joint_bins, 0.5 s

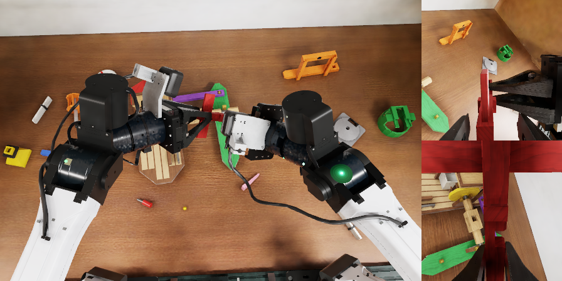R joints 29 69 61 -26 -13 -54, 310 -33 297, 60 59 -54, 77 -23 60, 13. L joints -18 70 70 -32 40 -14, 297 38 349, 41 -81 -41, -61 -58 54, 37. Camera 19 32 914, 37 -2 -93, -4 -100 0

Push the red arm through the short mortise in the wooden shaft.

128 128 128 128 128 128 0 128 128 128 127 128 127 101
